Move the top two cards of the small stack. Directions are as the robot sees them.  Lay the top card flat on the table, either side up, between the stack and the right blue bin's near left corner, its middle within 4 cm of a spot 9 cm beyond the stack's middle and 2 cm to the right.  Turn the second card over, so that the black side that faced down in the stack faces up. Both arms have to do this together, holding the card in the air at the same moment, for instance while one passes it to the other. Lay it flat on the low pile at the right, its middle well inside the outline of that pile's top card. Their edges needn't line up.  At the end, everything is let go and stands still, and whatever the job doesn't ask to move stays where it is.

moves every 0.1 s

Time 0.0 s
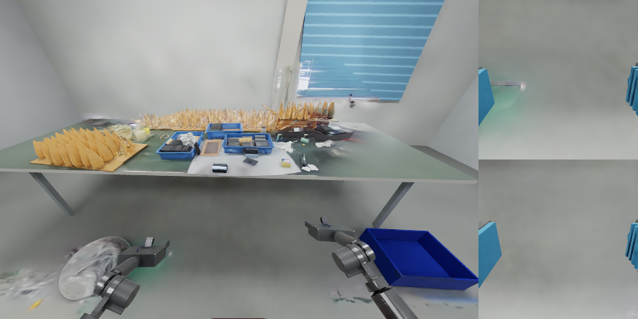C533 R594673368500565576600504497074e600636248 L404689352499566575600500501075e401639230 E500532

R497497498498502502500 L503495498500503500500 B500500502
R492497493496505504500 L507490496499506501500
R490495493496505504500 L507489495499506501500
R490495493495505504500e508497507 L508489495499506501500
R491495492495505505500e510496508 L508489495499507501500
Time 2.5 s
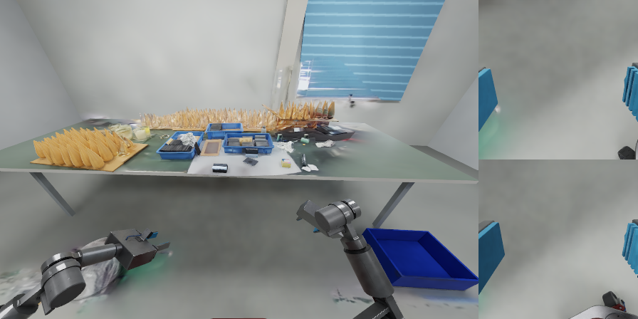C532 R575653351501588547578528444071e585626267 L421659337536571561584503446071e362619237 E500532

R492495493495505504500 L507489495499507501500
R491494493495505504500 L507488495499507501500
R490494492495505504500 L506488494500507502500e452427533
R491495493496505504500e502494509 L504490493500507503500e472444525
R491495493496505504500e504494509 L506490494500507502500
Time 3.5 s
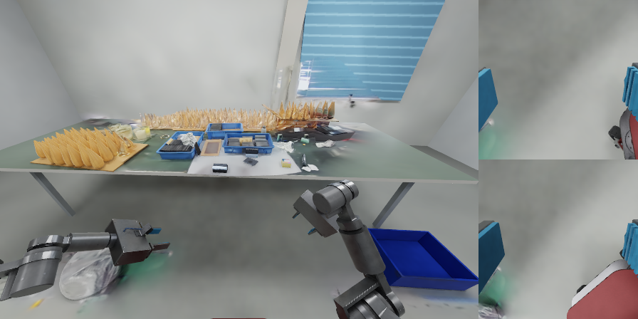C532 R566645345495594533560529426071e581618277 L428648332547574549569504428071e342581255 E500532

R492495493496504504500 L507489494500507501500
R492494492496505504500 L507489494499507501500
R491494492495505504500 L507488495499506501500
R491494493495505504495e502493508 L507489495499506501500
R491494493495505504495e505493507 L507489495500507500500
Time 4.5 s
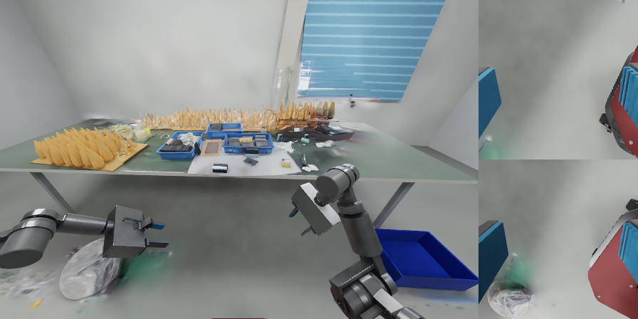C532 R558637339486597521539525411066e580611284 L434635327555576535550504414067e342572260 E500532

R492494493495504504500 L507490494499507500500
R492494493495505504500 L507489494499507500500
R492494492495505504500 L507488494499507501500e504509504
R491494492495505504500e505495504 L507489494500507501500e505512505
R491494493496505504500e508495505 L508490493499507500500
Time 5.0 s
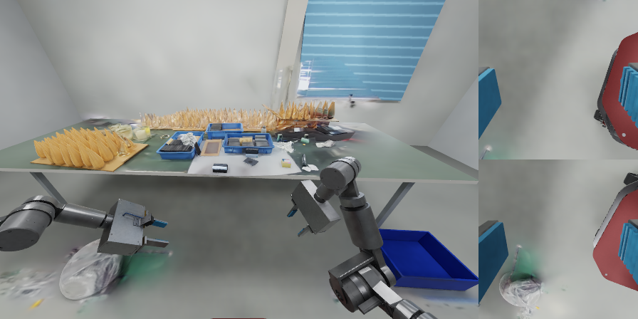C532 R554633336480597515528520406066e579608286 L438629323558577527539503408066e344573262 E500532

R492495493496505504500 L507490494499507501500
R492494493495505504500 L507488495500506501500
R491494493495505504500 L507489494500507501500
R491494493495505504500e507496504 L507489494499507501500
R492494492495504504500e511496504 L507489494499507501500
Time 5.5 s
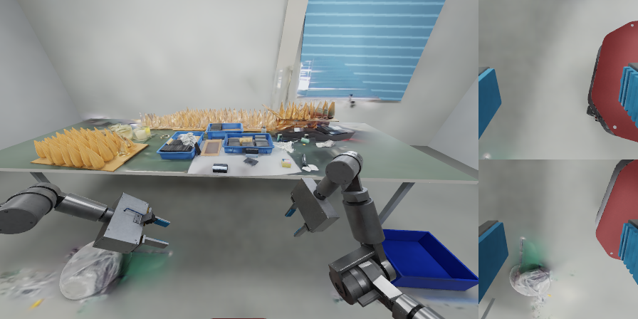C532 R550629333474596510517514403066e580606288 L441624320560578519528502404066e346572266 E500532

R493494493496504504500 L507489494500507501500
R492494493496505504500 L507489494500507500500
R491494493495505504500 L507489494499507500500e507503509
R491494493495505504500e509496504 L506489494499507501500e508503511
R491494492495505504500e513497504 L507489494500507501500
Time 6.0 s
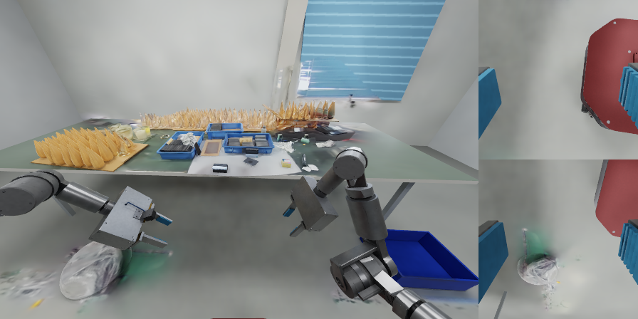C532 R545625330467594506506508400066e581604290 L444618318561578511516501401066e349572271 E500532

R493494493496505504500 L507489494500507501500
R492494493496505504500 L507489494500507501500
R492494493495504504495 L507489494499507501495
R492494492495504504495e510497503 L506489494499507501495
R495497495497503502500e512498502 L504493496500505500500
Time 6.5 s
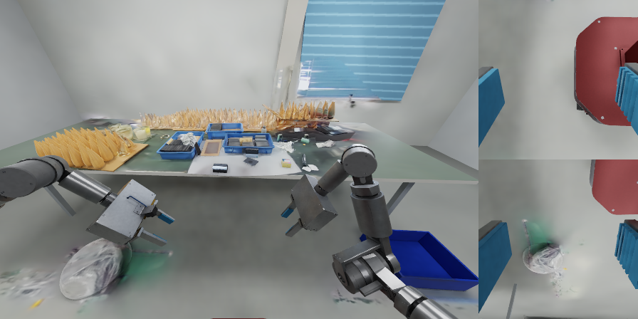C532 R542621328461592503496501400062e583602291 L447612315561579503505500400063e353571276 E500532

R499501498 L502498498
R500502498 L500501499
R500502498
R500502498
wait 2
B505499500
B510499500
B515498500
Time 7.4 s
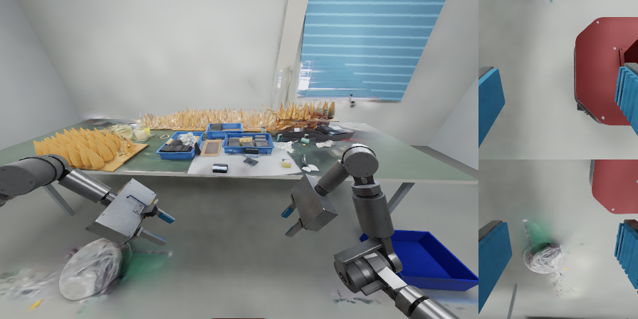C532 R543617333461592503496501400062e585598297 L449608321561579502504500400062e355567283 E500532

B518498500
B519498500
B518498500
B518497500
B518497500
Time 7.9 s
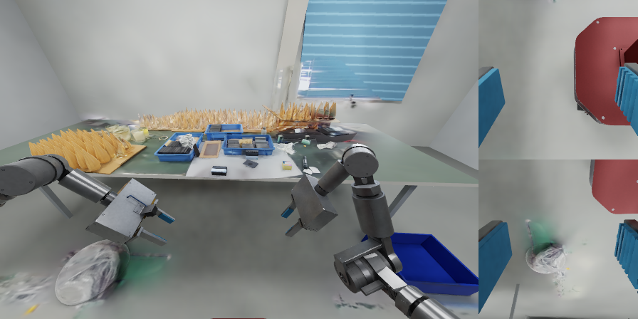C532 R541619333461592502496501400062e583600297 L447609321561579503504500400062e353568281 E500532

B518497500
B518497500
B518498500
B518498500
B518498500
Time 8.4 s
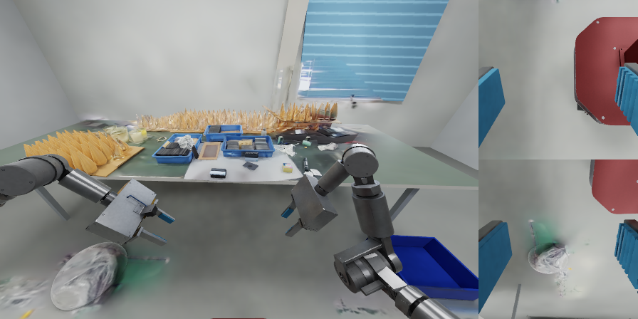C532 R541619331461592502496501400062e583600295 L447609318561579503505500400062e353568279 E500532

B519497500
B519497500
B519497500
B518498500
B518498500
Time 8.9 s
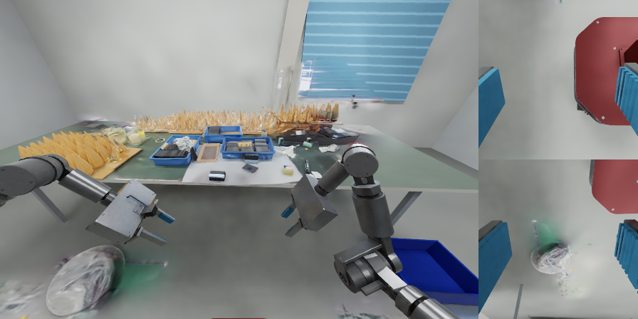C532 R542617333461592503496501400062e584598297 L448607321561579502504500400062e353566282 E500532

B518498500
B518497500
B518497500
B518497500
B518497500
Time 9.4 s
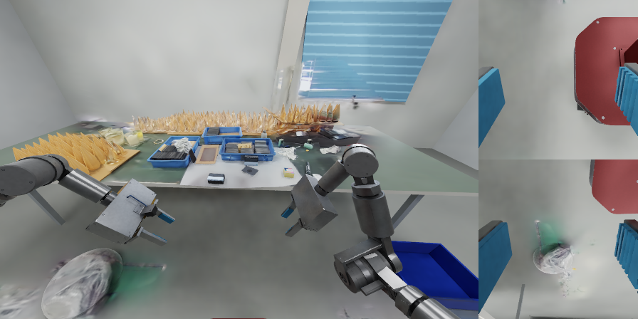C533 R535619332461592503496501400062e577600296 L441609320561579502504500400062e346568282 E500532

B518498500
B519498500
B519498500
B519497500
B518497500
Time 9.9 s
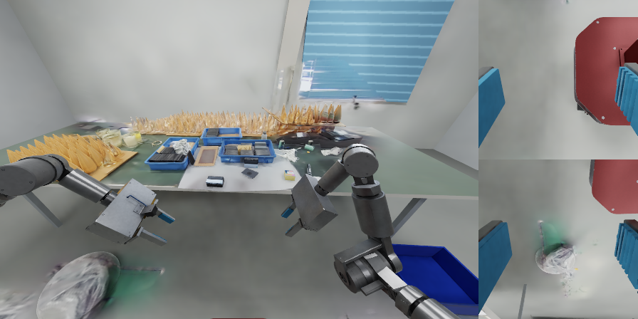C532 R539618333461592502496501400062e581599297 L445608321561579503504500400062e350567282 E500532

B518497500
B518498500
B518498500
B518498500
B518497500
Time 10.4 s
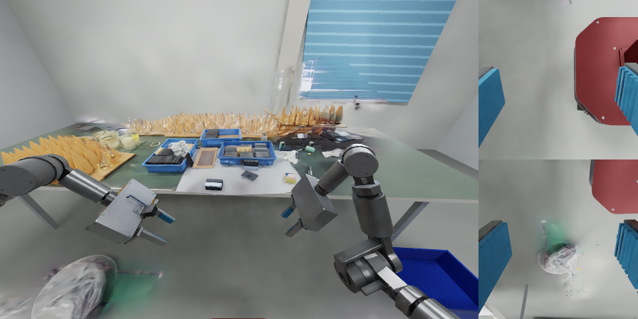C532 R539618331461592502497501400062e582599295 L446608318561579503505500400062e351567278 E500532

B518497500
B518497500
B518497500
B519498500
B519498500
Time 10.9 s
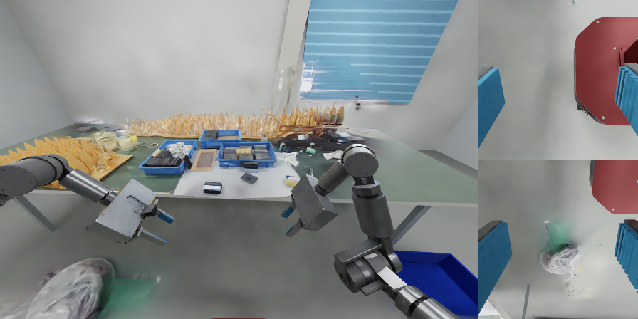C532 R541618332461592502496501400062e584598296 L448608320561579503504500400062e353567281 E500532

B519498500
B518497500
B518497500
B518497500
B518498500
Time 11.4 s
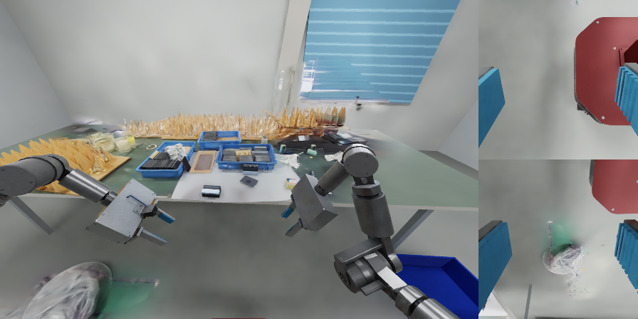C532 R537622330461592503495501400062e579603294 L443612319561579502503500400062e348571280 E500532

B518498500
B518498500
B518497500
B518497500
B518497500
